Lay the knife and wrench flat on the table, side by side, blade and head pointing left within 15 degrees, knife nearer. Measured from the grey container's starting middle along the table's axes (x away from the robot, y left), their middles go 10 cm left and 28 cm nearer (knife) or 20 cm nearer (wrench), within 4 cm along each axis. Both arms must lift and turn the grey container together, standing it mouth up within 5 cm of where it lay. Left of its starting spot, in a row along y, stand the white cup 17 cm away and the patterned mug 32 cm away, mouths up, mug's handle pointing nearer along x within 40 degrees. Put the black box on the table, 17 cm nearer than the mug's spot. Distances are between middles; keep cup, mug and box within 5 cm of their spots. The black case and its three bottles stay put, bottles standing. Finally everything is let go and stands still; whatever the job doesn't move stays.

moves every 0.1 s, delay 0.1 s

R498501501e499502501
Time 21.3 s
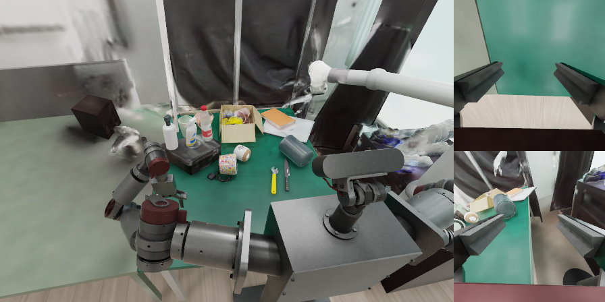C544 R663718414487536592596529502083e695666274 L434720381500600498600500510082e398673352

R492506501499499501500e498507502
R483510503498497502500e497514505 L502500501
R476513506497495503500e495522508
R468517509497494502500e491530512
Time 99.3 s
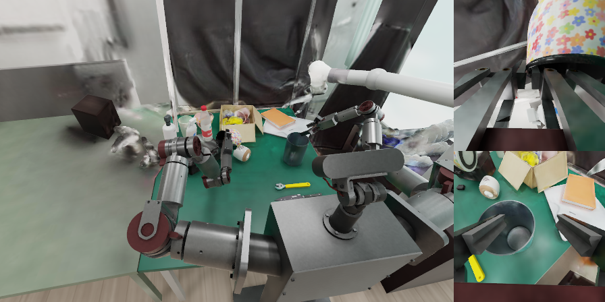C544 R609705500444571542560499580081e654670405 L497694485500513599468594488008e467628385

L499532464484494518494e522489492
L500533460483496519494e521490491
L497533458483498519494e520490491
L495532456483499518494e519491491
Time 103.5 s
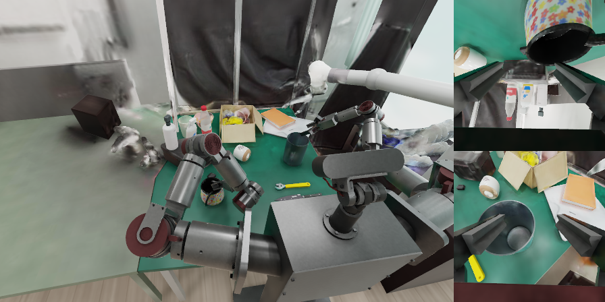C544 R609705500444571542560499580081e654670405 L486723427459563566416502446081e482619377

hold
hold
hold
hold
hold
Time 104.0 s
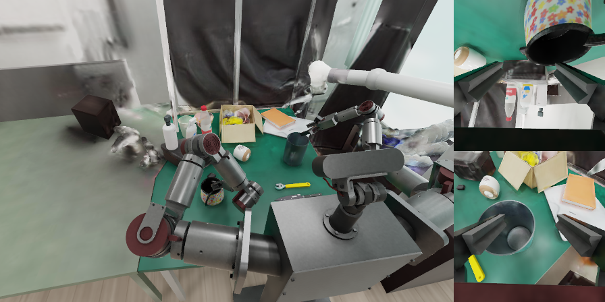C544 R609705500444571542560499580081e654670405 L486723427459563566416502445082e481620377

L503501504501500499500e501502500
L510502514502501497500e500503501
L519504527504504494500e498504502
L527504540506506492500e496506503
L532501551507508491500e495508504
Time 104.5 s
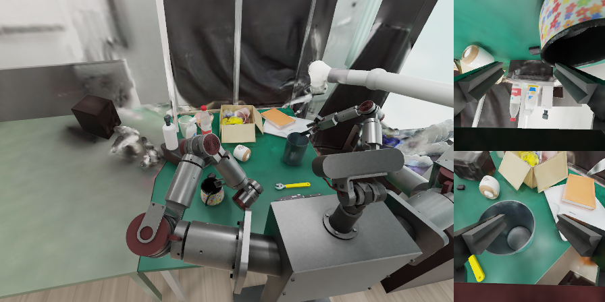C544 R609705500444571542560499580081e654670405 L493724435466562570414510449082e481621378

L535498559509510491500e494509505
L535493563510513493500e494511505
L534491564510515495500e492512506
L531488561510517498500e492512506
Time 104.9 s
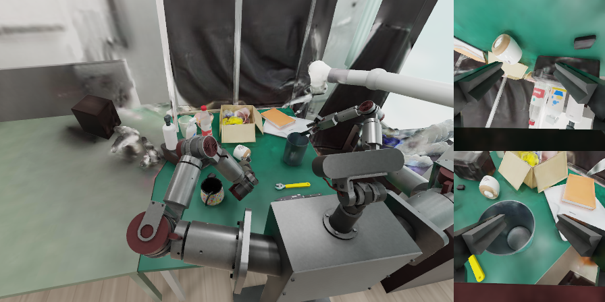C544 R609705500444571542560499580081e654670405 L508722460486555582409526467082e479625380

L527489556509518502500e491513506
L522492548508518506500e491513505
L517496541506518509500e492513505
L509501533505518511500e491511505
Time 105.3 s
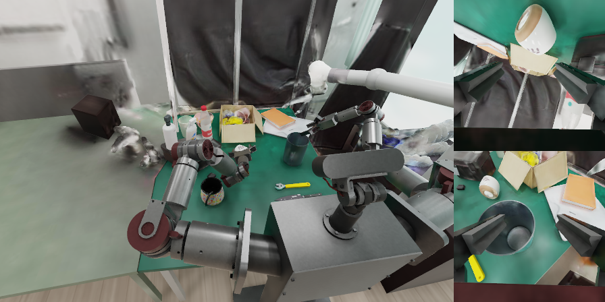C544 R609705500444571542560499580081e654670405 L520717482507544589403525496082e475631382

L502505526504516512500e492510504
L497509520502513513500e493510503
L495510514501510512500e494509502
L494509509501507509500e496507502
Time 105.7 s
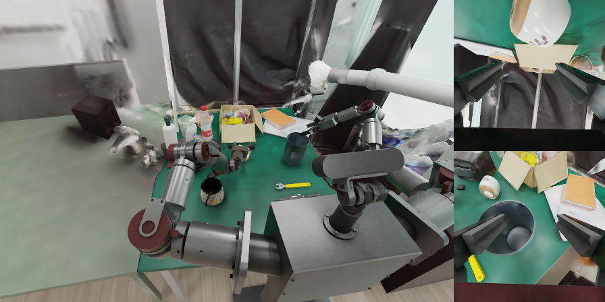C544 R609705500444571542560499580081e654670405 L522719492519542589402507518082e472634384

L496506505500504505500e498504501
L498502502e499502500
hold
hold
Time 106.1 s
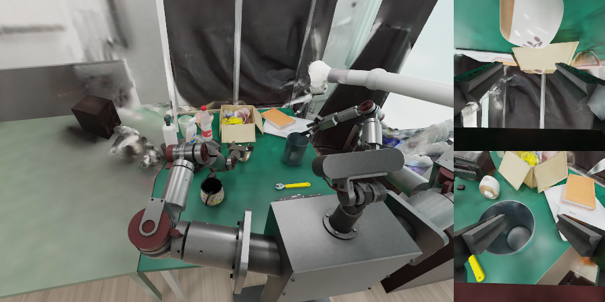C544 R609705500444571542560499580081e654670405 L520721494521543588403500523082e471636384

hold
hold
L500503501500500500460
L500505501500500500460
L499507500500500500460
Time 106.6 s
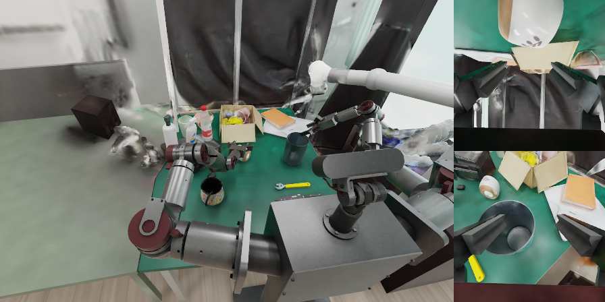C544 R609705500444571542560499580081e654670405 L520722495521543588403500523062e471636385

L499507500500500500460
L499507501500500500463
L500506501500500500477
L500507501
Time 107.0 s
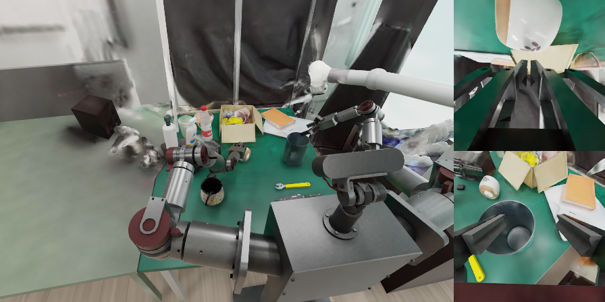C544 R609705500444571542560499580081e654670405 L520724495521543588403500523003e471639385

L499507501
L499507500
L500507500
L500507501
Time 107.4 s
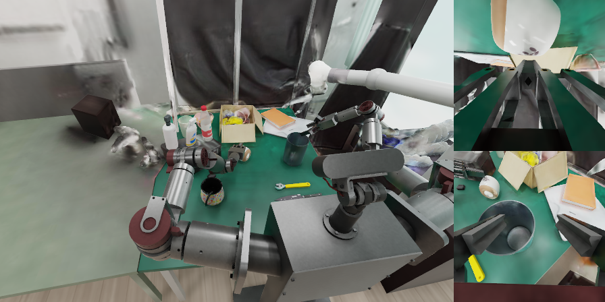C544 R609705500444571542560499580081e654670405 L519726496521543588403500523000e471642385

L500507501
L499507500
L499506500
L497504496
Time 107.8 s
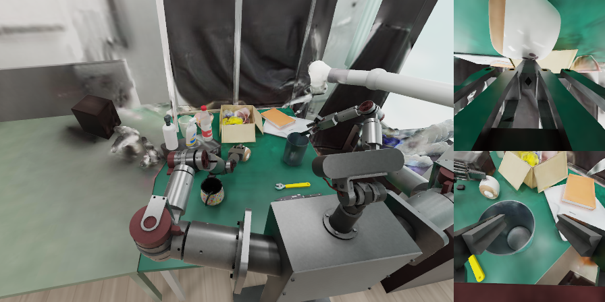C544 R609705500444571542560499580081e654670405 L519729497521542588403500523000e471644384

L495502492
L494500491
L494500490
L494500491
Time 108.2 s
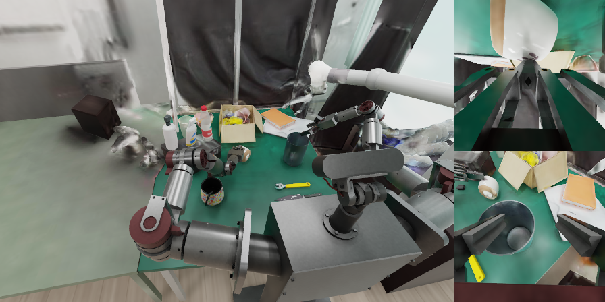C544 R609705500444571542560499580081e654670405 L518729494521542588403500523000e470643385

L494500491
L493501490
L493501491
L493501491
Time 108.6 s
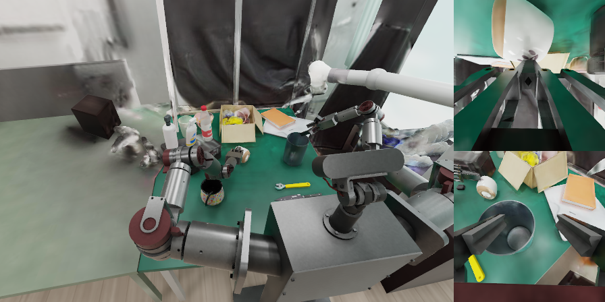C544 R609705500444571542560499580081e654670405 L515729490521542588403500523000e467640386

L494502491
L494502491
L494502490
L494503490
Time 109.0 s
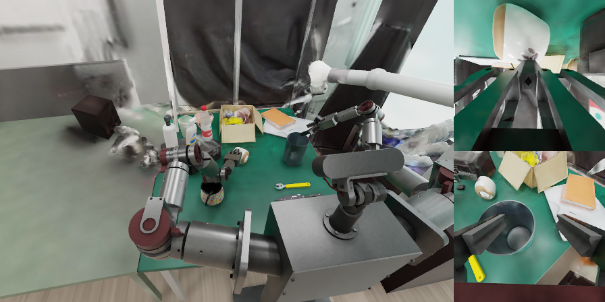C544 R609705500444571542560499580081e654670405 L513730486521542588403500523000e465639386

L494503491
L494504492
L495504493
L496503494
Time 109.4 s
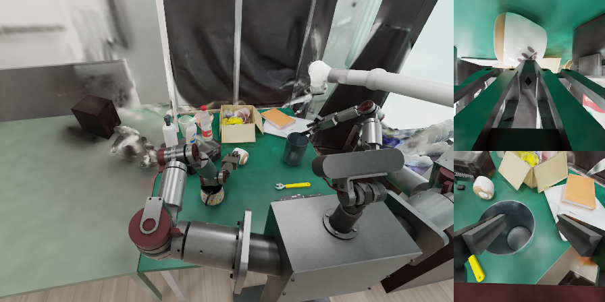C544 R609705500444571542560499580081e654670405 L510731483521542588403500523000e463638386

L496503493
L496504494
L496504495
L496503494
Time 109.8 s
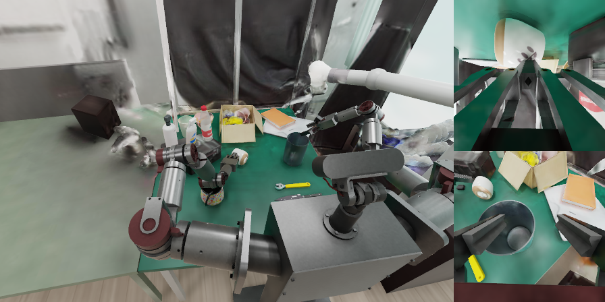C544 R609705500444571542560499580081e654670405 L509732480521542588403500523000e462639386

L496503494
L497498494
L497492493
L498490493
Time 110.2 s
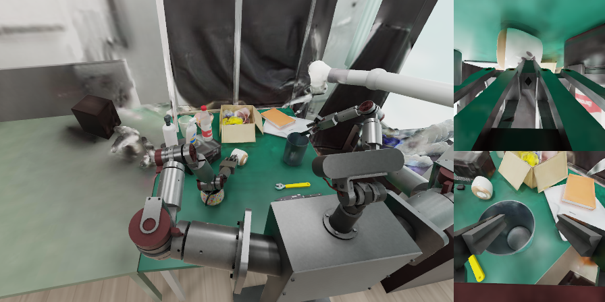C544 R609705500444571542560499580081e654670405 L507733477521543588403500523000e460638387

L498488495
L499488495
L499487495
L498488494500500500540
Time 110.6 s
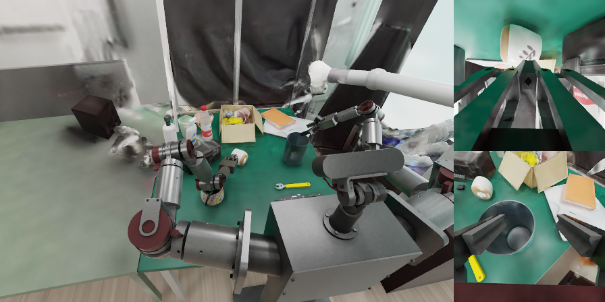C544 R609705500444571542560499580081e654670405 L507729474522543588403500524000e459634387

L498488495500500500540
L499492498501499500540
L499497500501499500540
L500500500500500500540
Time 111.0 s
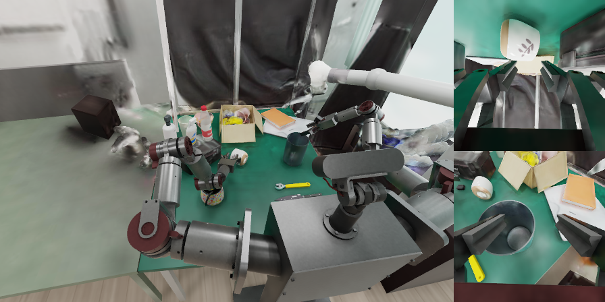C544 R609705500444571542560499580081e654670405 L506725473521542588403500523048e458630386

L500500500500500500528
L500500500500500500512
hold
hold
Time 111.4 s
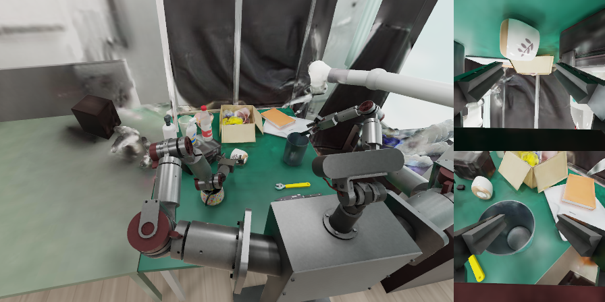C544 R609705500444571542560499580081e654670405 L506725473520542588403500522082e458630386

hold
L498500502501501501500e500501500
L494498509505503506500e503503500
L490497516509507512500e507506501
L489495521512511517500e511509501
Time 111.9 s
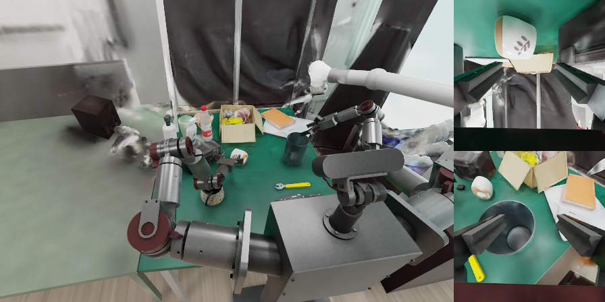C544 R609705500444571542560499580081e654670405 L504724475521539589404493526082e459631386

L489494523515514522500e514512501
L494493521517518526500e516515500
L501495516518523529500e517518500
L508499508517526531500e516518499
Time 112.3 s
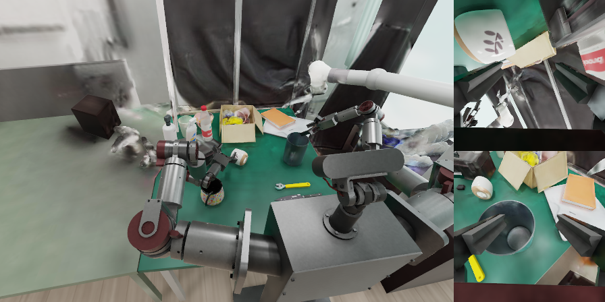C544 R609705500444571542560499580081e654670405 L500721485531526591420455540082e465636387

L513506500515528533500e516518498
L515513493513529534500e515517498
L515519487510529533500e514517497
L511524482507528531500e512515497
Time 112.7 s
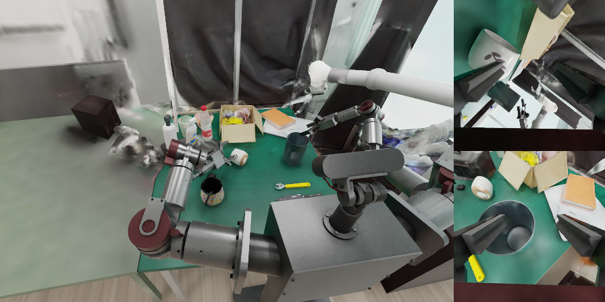C544 R609705500444571542560499580081e654670405 L505724484554528579471417548082e471644386

L505524481505525527500e510513497
L501523482503521524500e508511497
L499519485502515518500e506507498
L499511491501509510500e503505499
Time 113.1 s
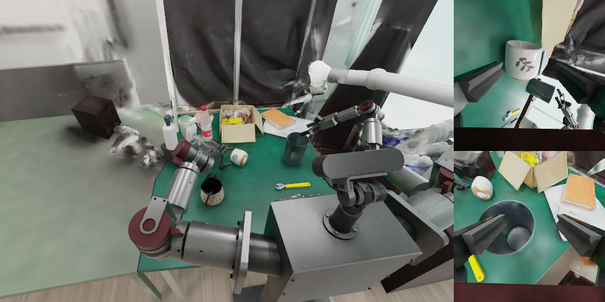C544 R609705500444571542560499580081e654670405 L506733477565545562520412543082e475648385

L499505496500504504500e501503499
L500502499
hold
hold
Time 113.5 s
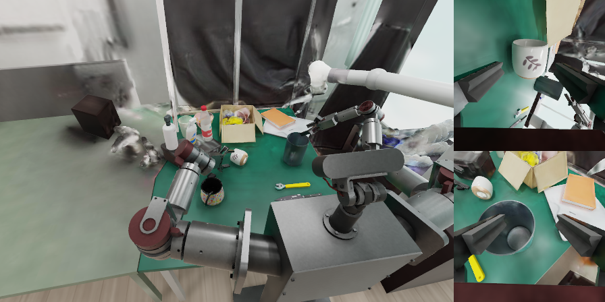C544 R609705500444571542560499580081e654670405 L506735476565549558528413541082e475650385

hold
L503503504
L507505508
L505504505
L505504505
